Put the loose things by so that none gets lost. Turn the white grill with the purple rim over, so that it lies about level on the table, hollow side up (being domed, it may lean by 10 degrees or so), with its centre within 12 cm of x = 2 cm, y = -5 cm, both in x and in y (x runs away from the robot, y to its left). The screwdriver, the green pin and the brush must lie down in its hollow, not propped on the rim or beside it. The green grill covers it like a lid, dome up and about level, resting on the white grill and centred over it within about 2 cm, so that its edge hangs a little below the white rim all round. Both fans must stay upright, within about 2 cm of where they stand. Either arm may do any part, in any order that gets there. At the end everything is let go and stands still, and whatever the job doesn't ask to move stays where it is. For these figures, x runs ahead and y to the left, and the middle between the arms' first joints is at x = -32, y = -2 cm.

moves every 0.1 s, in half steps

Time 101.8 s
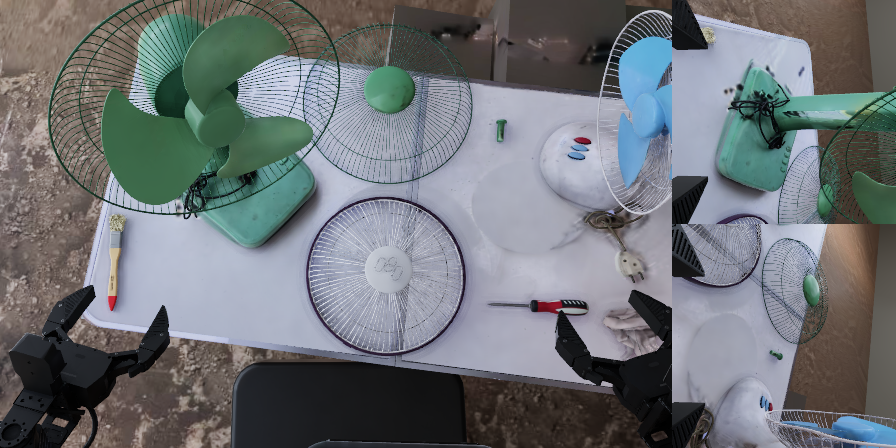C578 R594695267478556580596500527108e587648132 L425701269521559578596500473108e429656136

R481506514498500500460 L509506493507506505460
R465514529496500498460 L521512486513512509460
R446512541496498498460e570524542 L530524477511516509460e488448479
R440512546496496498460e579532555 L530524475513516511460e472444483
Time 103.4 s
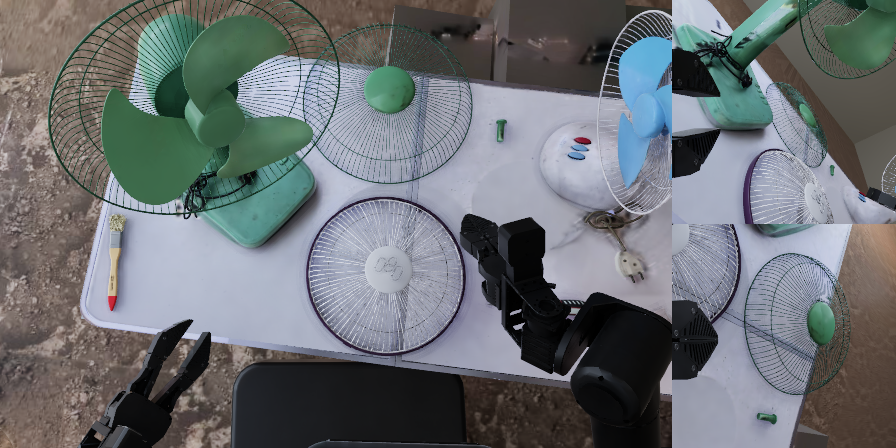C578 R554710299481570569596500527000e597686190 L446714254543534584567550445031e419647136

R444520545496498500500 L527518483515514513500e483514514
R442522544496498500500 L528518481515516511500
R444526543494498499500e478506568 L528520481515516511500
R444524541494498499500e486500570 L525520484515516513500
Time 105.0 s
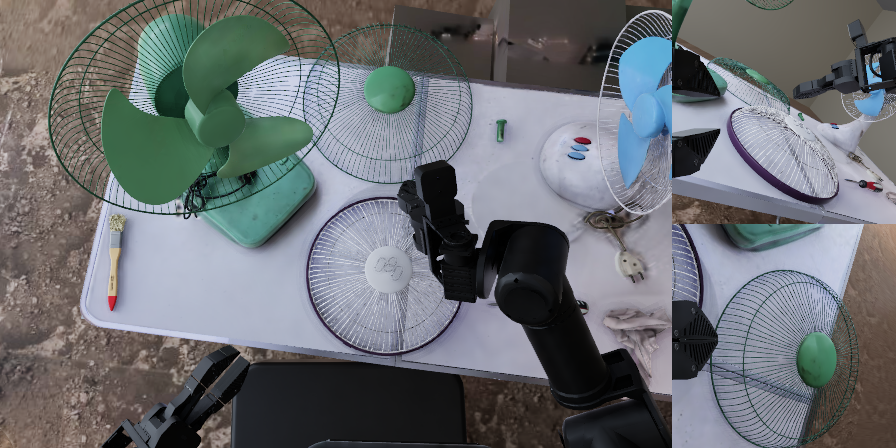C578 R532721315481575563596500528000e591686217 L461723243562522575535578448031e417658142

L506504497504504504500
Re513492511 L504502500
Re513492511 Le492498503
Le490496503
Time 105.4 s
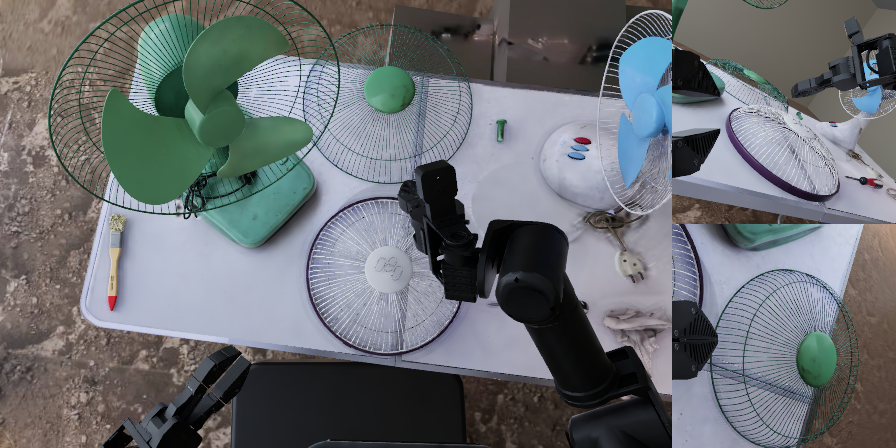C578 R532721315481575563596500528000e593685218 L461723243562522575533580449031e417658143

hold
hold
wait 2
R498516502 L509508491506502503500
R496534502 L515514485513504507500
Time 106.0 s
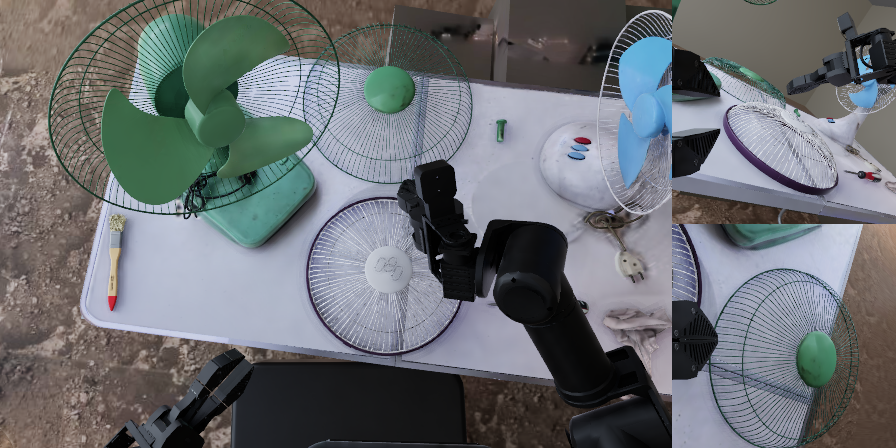C578 R532722316481575563596500528000e594685217 L463725241564521574530582451031e418659142

R496552500 L522520478521504510500
R496564498 L527524471527506514500
R497556490 L531526471527506514500e522506494
R497544484 L530524473530506515500e506498495
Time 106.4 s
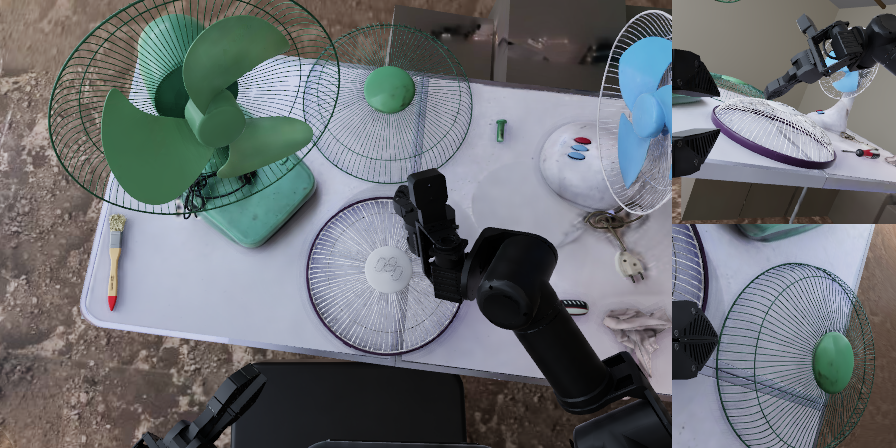C578 R531733316481575563596500528000e595686215 L469730235565513575519593467031e424662141

R494524476 L537526464527508514500
R493512467 L539528464527506512500
R490502459 L544536474525506514500
R487502451 L548540481525506514500e501516512
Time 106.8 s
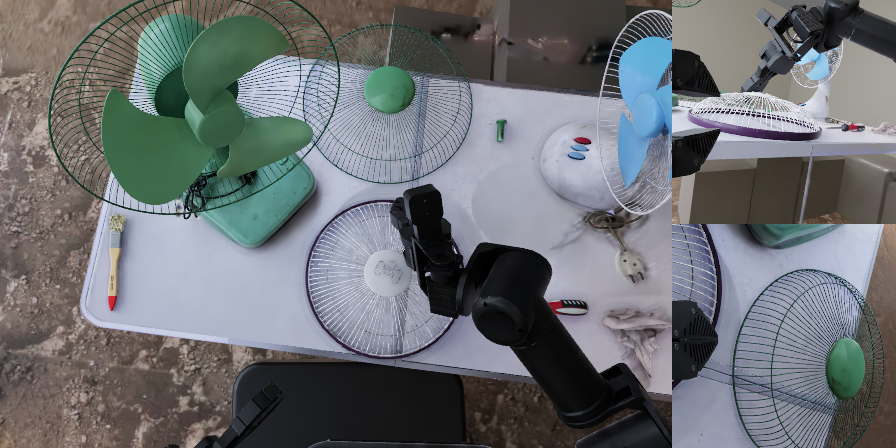C578 R530734310482575563596500528000e595686211 L477737229568505573507599487031e427663141

R487504449 L550544493523504510500e496526522
R488506453 L554554495519506508500
R490504463e493506471 L544544502515504507500
R490506457e493506467 L523520506506502501500
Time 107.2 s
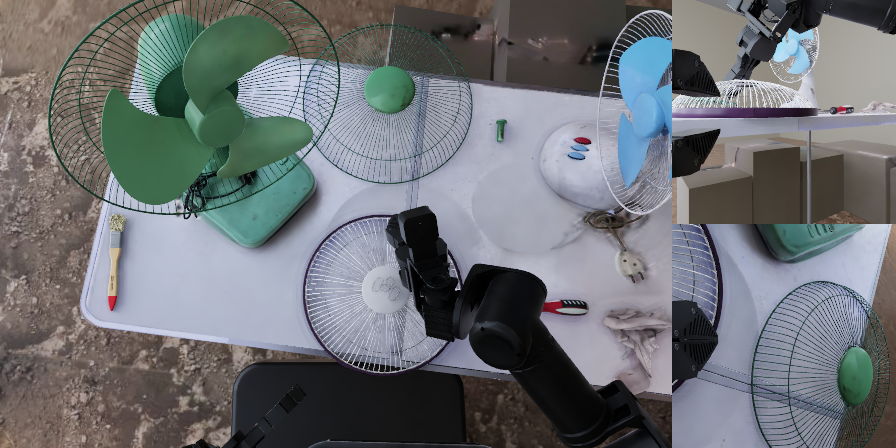C578 R528734303482575564596500528000e595687205 L486746228571500571500600499031e428669145

R487506451 L504506504e481504512
R488506463 Le475498508
R491504469 L502504498
R493502472
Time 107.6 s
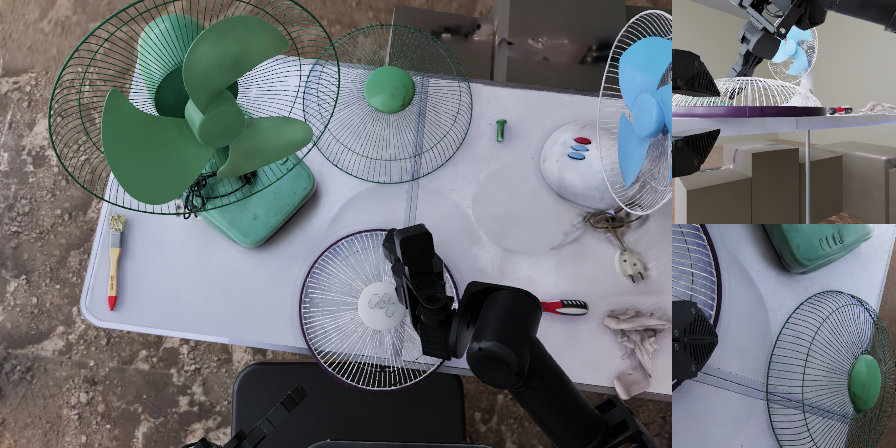C578 R526734296481575563596500528000e595687200 L486746228571500570501600500031e426669146

R491502473
R494504476
R496504480 Le482496506
R499504486 Le480496506
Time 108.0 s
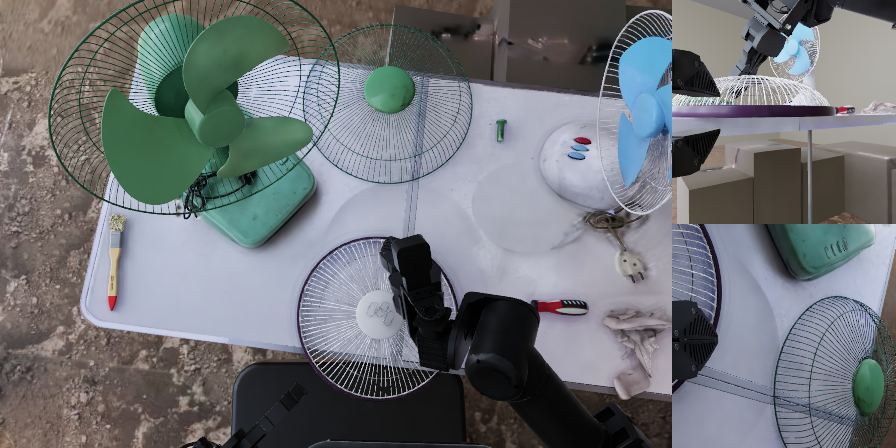C578 R525734293481575563596500528000e596687197 L485746229571500571500600500031e424669147

R499500494 L504500498
R500498502
R501494506
R503492510
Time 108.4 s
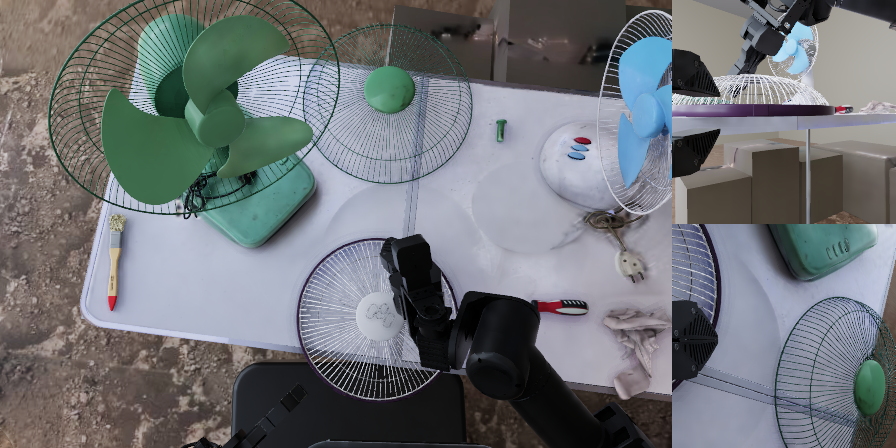C578 R525734293481576563596500528000e596687198 L486746228571500570500600499031e423669147

R503494508
R500496504
Le490498503
Le490498503
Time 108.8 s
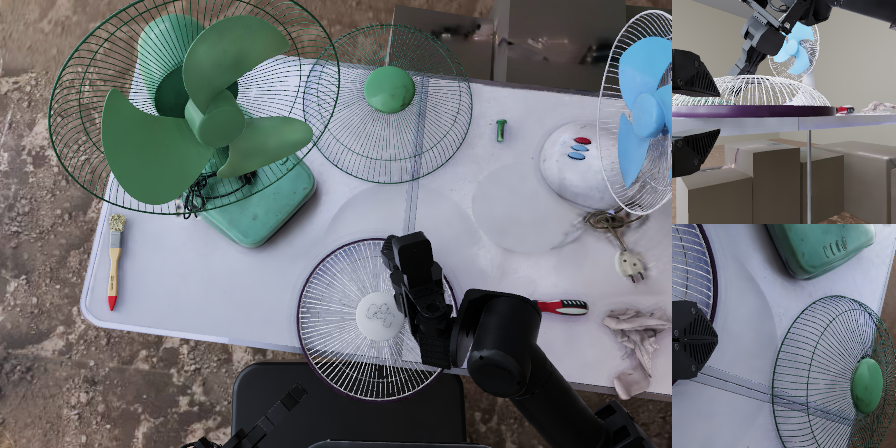C578 R525733293481576563596500528000e595687198 L486746229571500571501600500031e423669147

hold
hold
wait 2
R501488508 L504500504
R503476514 L511500507
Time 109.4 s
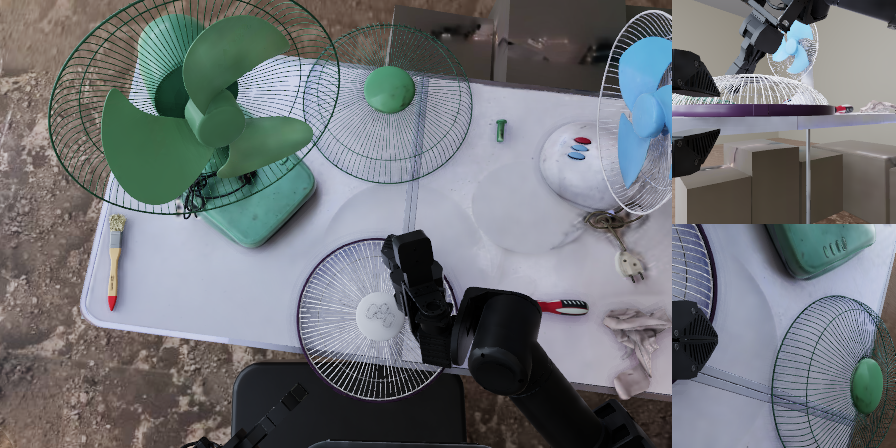C578 R526732294481576562596500528000e596687199 L486746229571500570500600499031e422669148

R525462508 L519498512
R548456494504498502500 L524496518
R543472492 L517496512
R544480482 L515496511
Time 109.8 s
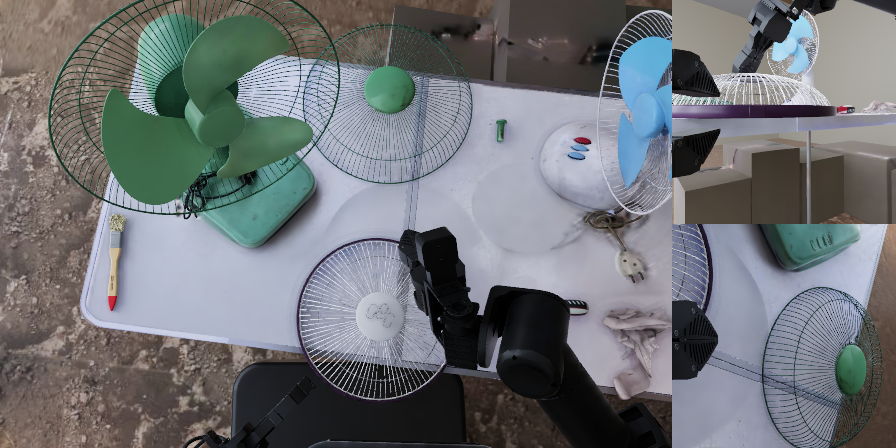C578 R533725294480574564596501529000e601685197 L490746232571500571500600499031e424670148

R552476473502498502500 L515498511
R564476472504498500500 L517496512e495504509
R548486475 L513498509e491504507
R536488479502498500500 L511498507
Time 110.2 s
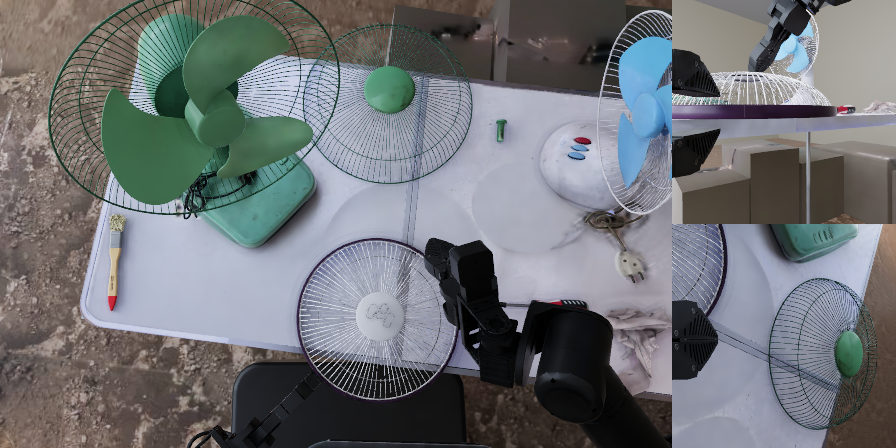C578 R542720289479573565595501530000e611678190 L492746234571500571500600499031e423671150

R532486481 L509498507
R535490483502500500500e527472465 L507498507
R527492485e521476470 L507498505
R523494486502500500500 L507498505
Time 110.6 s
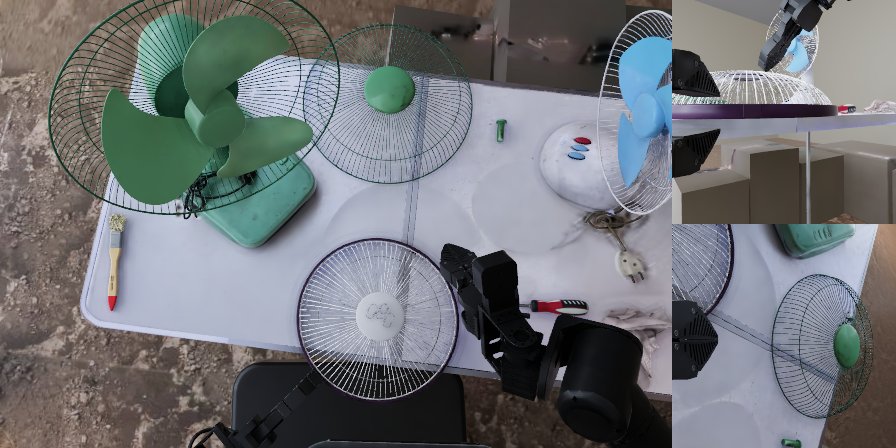C578 R548718286478572566595501531000e616673185 L493746235571500570500600499031e424672150

R517494488 L506498503
R513496491 L506498503
R511496493 L504498504
R509496493 L504498504e490500505
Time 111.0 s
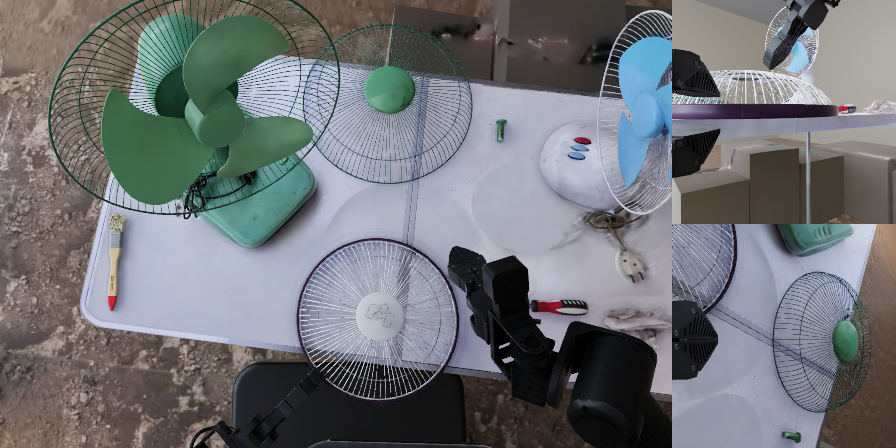C578 R551717285478571567595500531000e619670182 L494746236571500571500600499031e424672150

R509498493 L504498504e490500505
R509496493500498500500 L504500500
R505498493
R502500496
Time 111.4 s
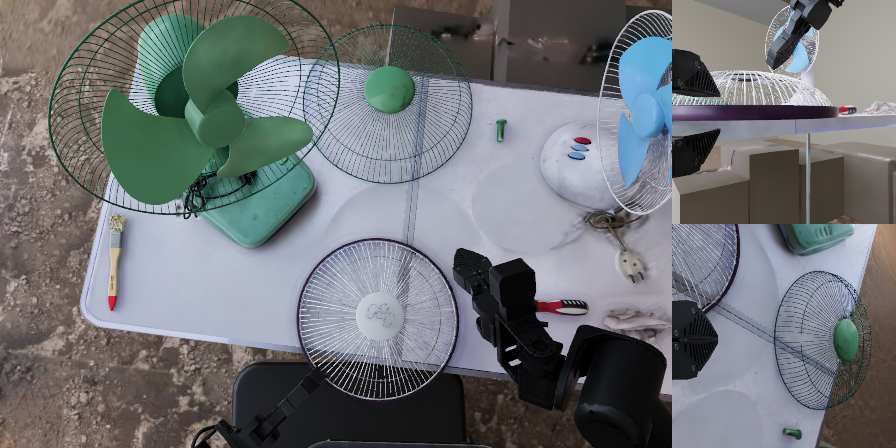C578 R552716284478571566595500531000e621668181 L494746236571500570500600499031e423672151

hold
hold
hold
R500500500500498500540 L502500500500500500469
R500500500500500500540 L502500500500500500469
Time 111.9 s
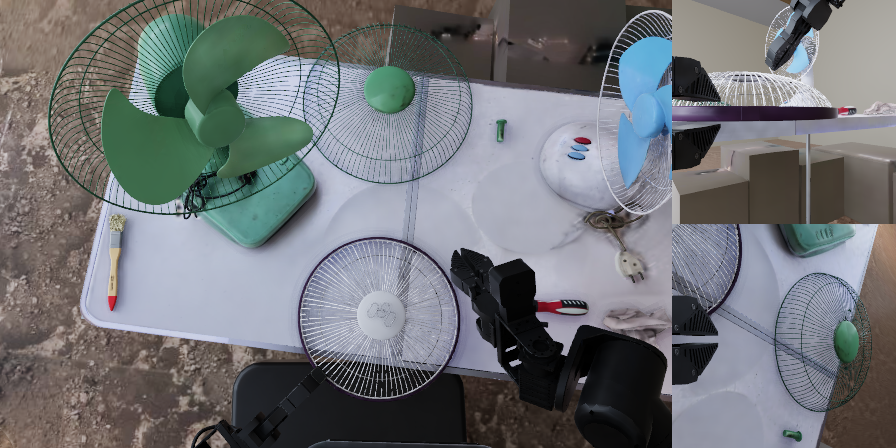C578 R552716284477571566595500532016e621668181 L495746236571500570501600500019e423672151

R502500500502500500540 L500502500500500500478
R500500500500500500524 L500500500500500500484
R500502496498500500512 L500500500500500500484
R500500500500500500505 L500500500500500500484
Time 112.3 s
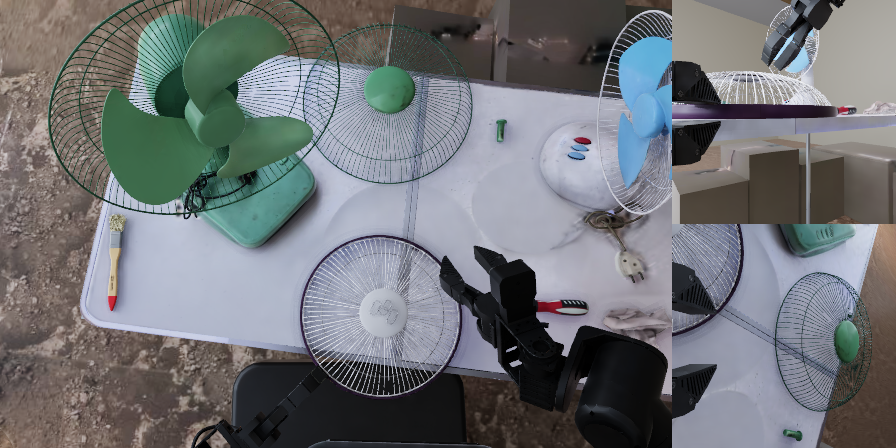C578 R552716284477571566595500532049e621667181 L495746236571500570501600499016e423672151

hold
hold
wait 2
R512502495498510502500 L500492500
R521502490496518502500 L500484500
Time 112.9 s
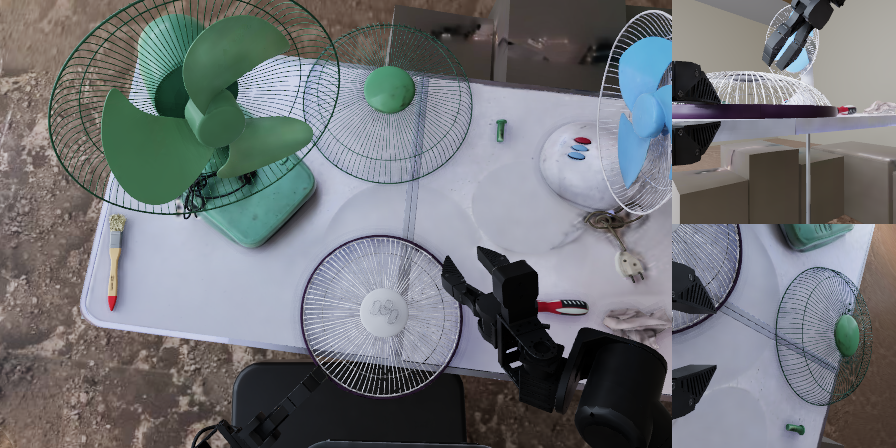C578 R554716283480572567596501527050e620668179 L495745236571500570500600499016e422671151

R533504485492528505500 L494460503487500489490
R541504482491536507500 L489438507476502478490
R542506480489538507500 L487434507476504476490
R542504480489536507500 L489440507476504478490
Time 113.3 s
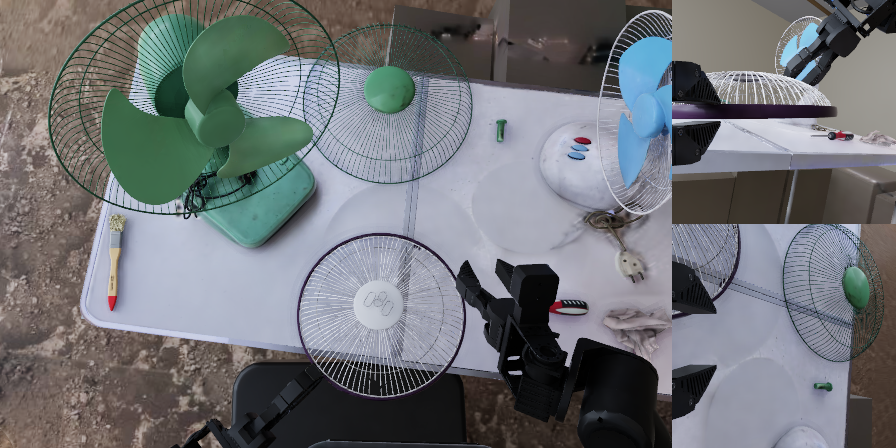C578 R562717280494576565600506502050e613672173 L493735237572503569514597482016e416667150

R544504482491536507500 L489440507472504479490
R546506480490538505500 L487438507470504479490
R544506478489538507500 L488438505472504481490
R542506480489538507500 L490440505472504481490
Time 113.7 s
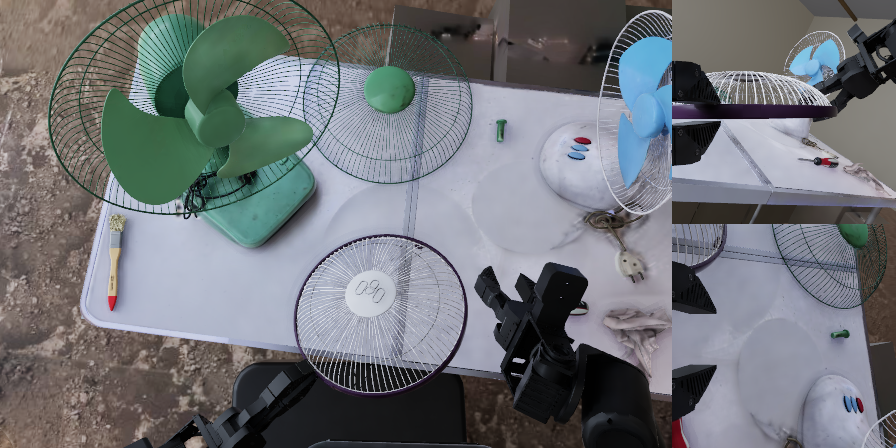C578 R572718275508581559596509475050e606675168 L491723238574507567528587460016e409661150

R544506482490538505500 L490442505470502481490e459464508
R543506482491538507500 L490444505470502483490
R543506482491538507500 L494448503468502483490
R544504482491538507500 L494448505468502483490
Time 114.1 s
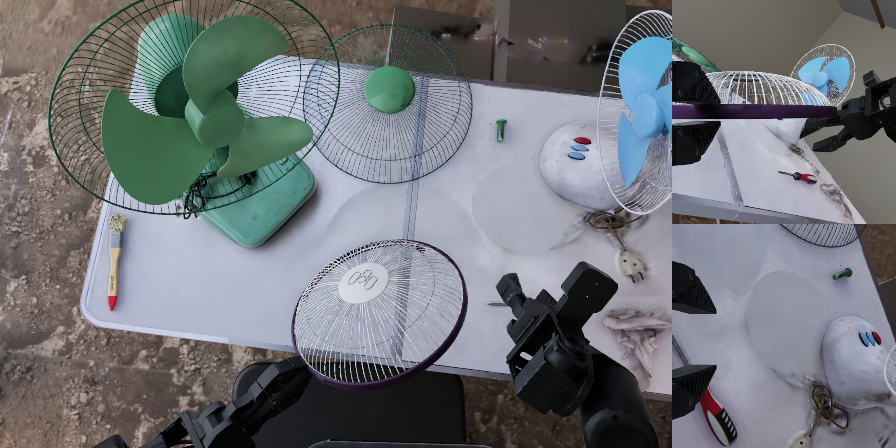C578 R581720271519585548585510449050e598678166 L489713240576514564538570440016e401654152

R543504482491536507500 L494450505470500485490
R545504484491536507500 L494452505470500485490
R543506484491538507500 L494456503468500483490
R543508484495536507500e627436524 L494458505468498483490
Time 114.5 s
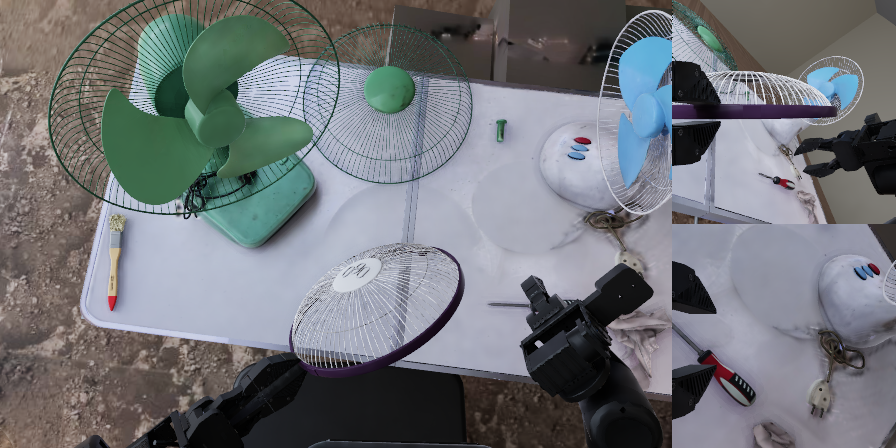C578 R590720268526589538567511427050e599678169 L487705241577520561546549426016e395646154

R521506488492520503500e720372580 L498474502481500492490
R524512478486520499500e741318652 L500476502483500492490
R537518468482530500500e693306699 L494472505474498484490
R559520460480542500500e628330685 L496470504470496483490
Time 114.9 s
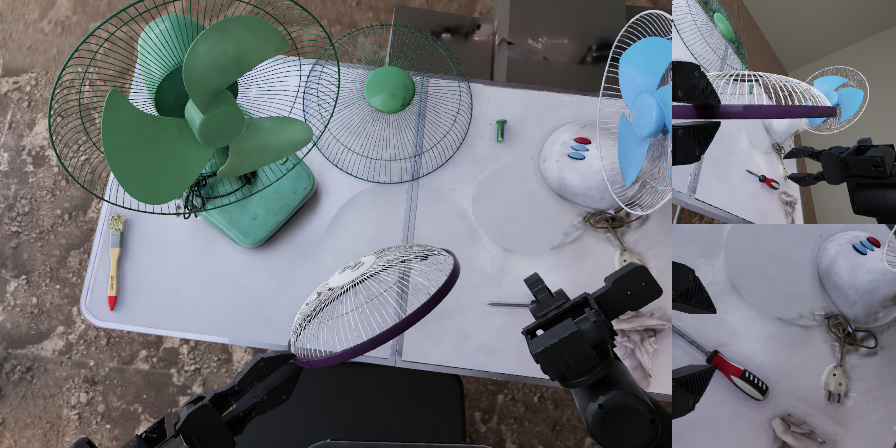C578 R589721267524592532559513420050e629659185 L486701242578523558550534420016e392641155

R582520456480552496500e576364644 L496478504468496483490
R587520466483550494500e537414593 L496480504470498481490
R571518483487542495500e512462545 L496486504470498481490
R537536513494526501500 L498492504472496481490
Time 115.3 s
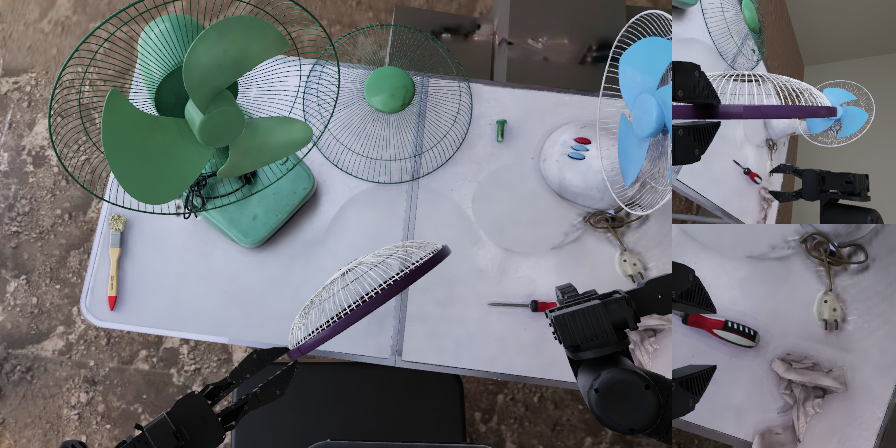C578 R602727261531595511528502404050e638643205 L484698243579526555556504417016e389636158

R521552532496516500500 L498494502474494480490e496494502
R508536519496508500500 L500494498485496487490e502498498
R501512508 L502498498485496485490
L500500500476492478490
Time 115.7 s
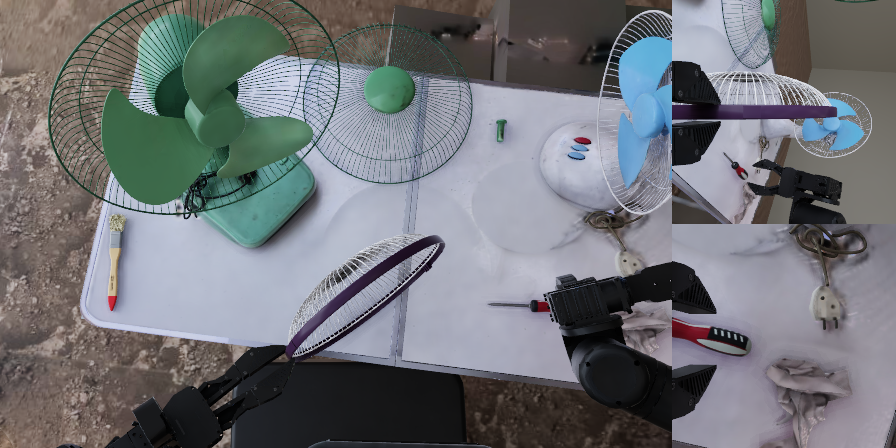C578 R604733264531595508523501403050e636647206 L484698244580525555559484421016e388636159

L500508498474492476490
L502512498474494476490
Re503488512 L502518498473494474490
Re503486514 L500522498475494474490
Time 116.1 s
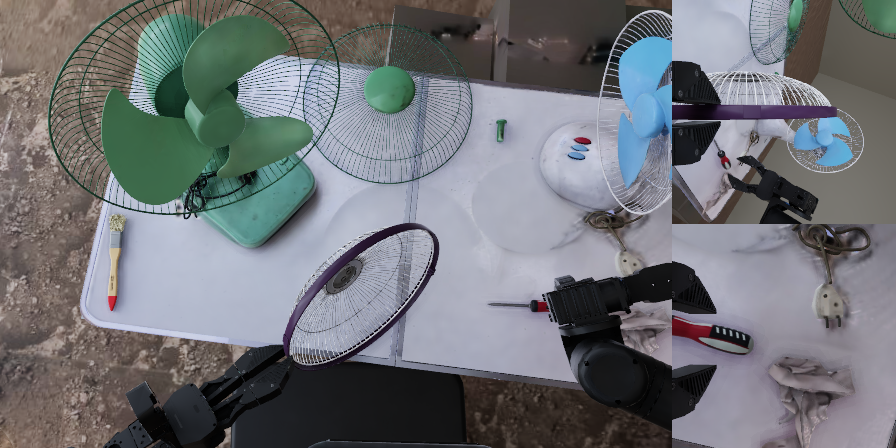C578 R604733264531595507523500403050e636647207 L483701243581522554558458430016e388639160

R502496502 L500528498475494474490
R502496502 L500530500475494472490
L502536500477494472490e521540490
L502538500477494474490e525542488
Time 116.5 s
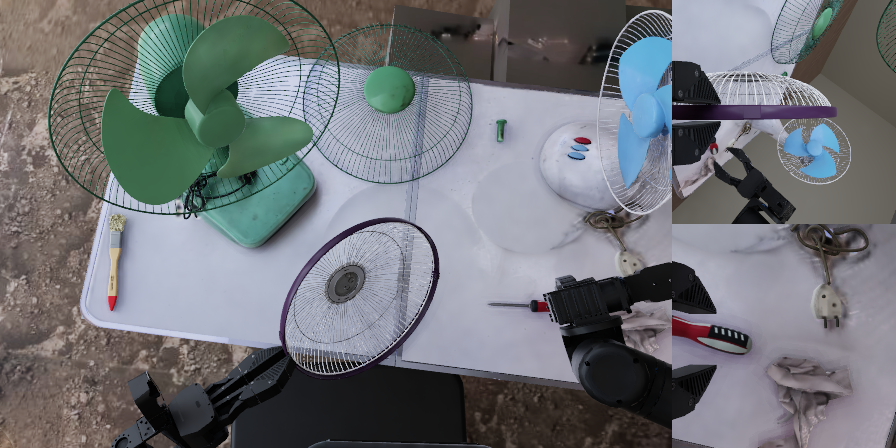C578 R604733264531595507524500403050e636646208 L483709243582516555550435443016e391646160

L500536502477496474490
L500532502477496472490
L500534502477496472490
Re503488512 L502534500475498472490
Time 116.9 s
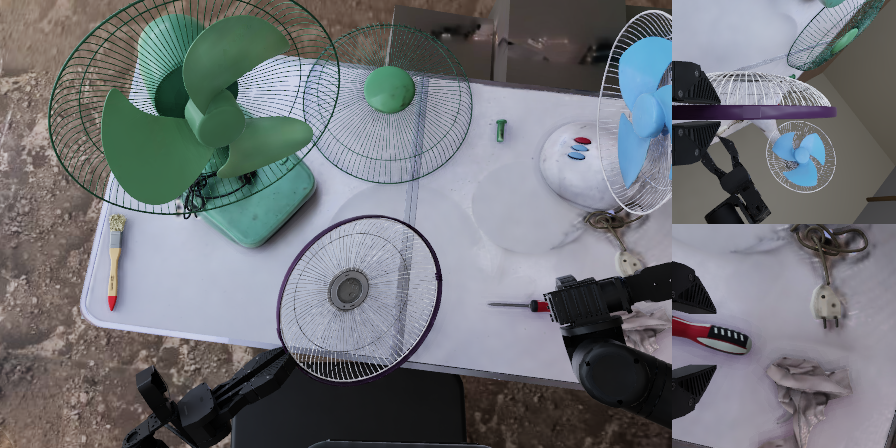C578 R604733264531595507523500403050e636646208 L483716243583509555537417458016e394653160

Re503488514 L502532502475498474490
L502530502477498474490
L502530500475498474490
L500528502475498474490
